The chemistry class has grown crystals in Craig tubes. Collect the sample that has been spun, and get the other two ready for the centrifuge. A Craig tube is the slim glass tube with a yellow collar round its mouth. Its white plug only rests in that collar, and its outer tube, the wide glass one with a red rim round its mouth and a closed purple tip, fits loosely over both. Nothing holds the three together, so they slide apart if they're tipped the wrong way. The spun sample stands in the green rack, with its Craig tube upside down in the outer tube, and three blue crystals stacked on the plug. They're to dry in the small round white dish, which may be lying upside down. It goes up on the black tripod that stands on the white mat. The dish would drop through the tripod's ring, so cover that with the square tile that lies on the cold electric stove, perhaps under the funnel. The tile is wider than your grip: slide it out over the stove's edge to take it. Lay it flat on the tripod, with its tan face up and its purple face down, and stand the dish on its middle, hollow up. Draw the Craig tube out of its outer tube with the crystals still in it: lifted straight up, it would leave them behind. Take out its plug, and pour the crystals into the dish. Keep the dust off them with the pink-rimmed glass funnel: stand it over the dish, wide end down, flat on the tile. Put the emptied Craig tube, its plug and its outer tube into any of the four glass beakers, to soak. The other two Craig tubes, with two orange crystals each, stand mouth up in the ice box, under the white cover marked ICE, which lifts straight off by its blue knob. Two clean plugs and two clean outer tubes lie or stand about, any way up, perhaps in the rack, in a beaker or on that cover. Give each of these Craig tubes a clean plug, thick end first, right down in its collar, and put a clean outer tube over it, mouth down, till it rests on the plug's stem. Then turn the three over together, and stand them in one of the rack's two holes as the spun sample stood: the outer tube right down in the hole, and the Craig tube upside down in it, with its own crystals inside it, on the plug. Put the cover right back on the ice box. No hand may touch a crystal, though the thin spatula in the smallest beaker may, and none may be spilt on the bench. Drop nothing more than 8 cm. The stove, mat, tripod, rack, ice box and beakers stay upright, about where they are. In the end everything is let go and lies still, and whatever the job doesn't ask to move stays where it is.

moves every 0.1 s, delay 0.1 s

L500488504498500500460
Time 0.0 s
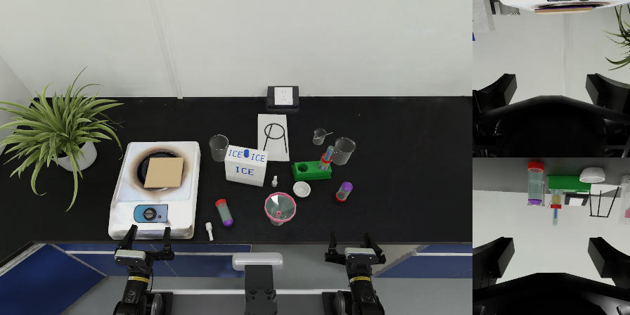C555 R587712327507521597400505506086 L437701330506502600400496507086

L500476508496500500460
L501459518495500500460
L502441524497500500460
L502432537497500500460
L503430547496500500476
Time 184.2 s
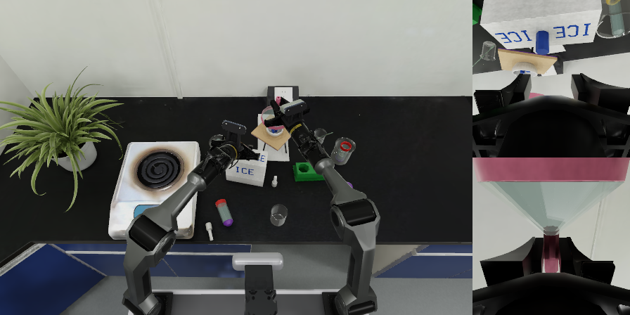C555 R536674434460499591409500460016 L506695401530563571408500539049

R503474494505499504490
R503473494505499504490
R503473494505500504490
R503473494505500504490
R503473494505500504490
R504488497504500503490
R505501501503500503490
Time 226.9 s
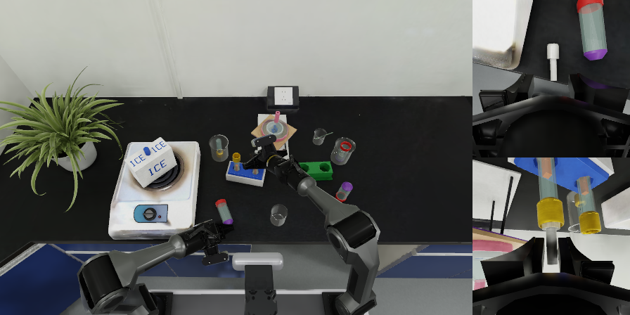C555 R518711402463561570409493459028 L476732335489592537597502522043

R500502501 L503526504
R500502500 L503521504
R500502500 L501519503
R500502500 L501519503
R500502500 L501516502
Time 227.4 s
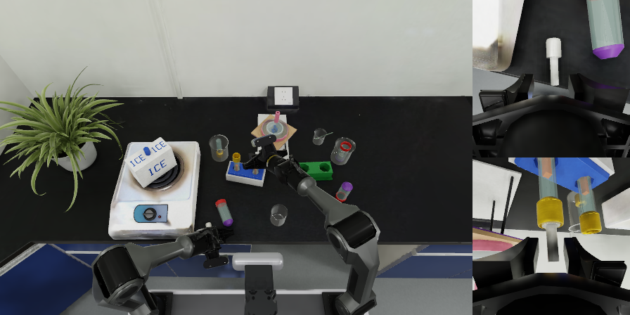C555 R518711402464561571409493459028 L476743336490592537598502522043

R500502500 L502512502
R500502500 L502509501
R500502500 L501508501500498499500
R500502500 L501509501
L500509500
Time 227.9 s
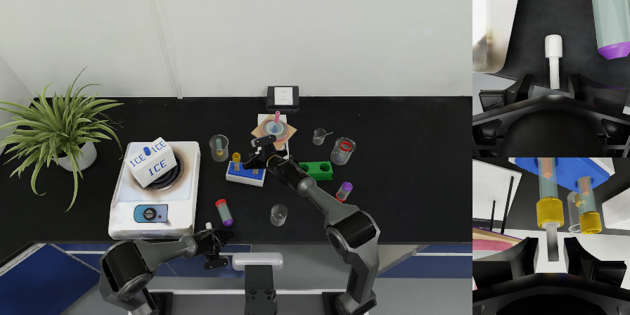C555 R518711402464561571409493459028 L476747337490592537597502522043

L500509500
L500506500
L500506499
L499505498
L498505497
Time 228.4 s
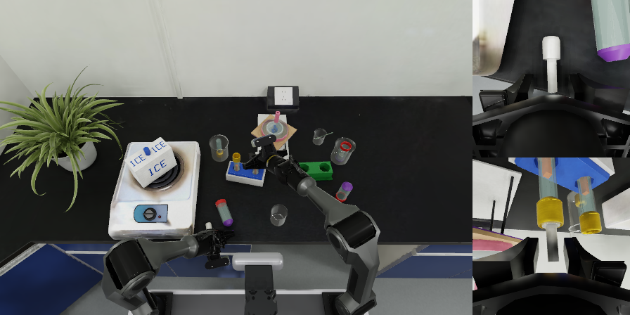C555 R518711402464561571409493459028 L477748338491592539597500522042

L498505497
L498505497499499500460
L498505497499499500460
L496505496498498501472
L497505496498498500490
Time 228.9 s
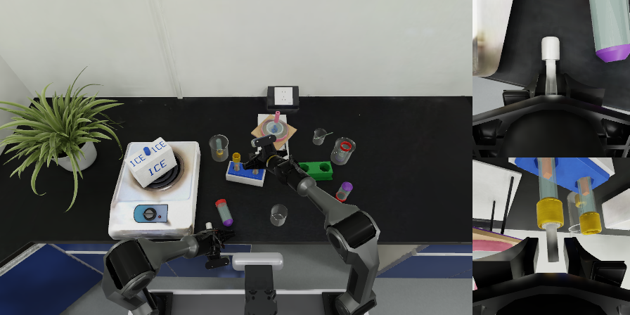C555 R518711402464561571409493459028 L477748338492592539598500522011

L497505496498498500490
L497505496498498500490
L497505496
L497505496
L497505496
L497505496
L497505497
L497505497
L497505496
L497505496
R503490496 L498497497
R505479491 L499489497
R510468485499502502500 L500477498499499499490
R514459480499503504500 L501466500
R529469471498509509500 L506461505501491491490
R544483464496514512500 L509463508501484485490
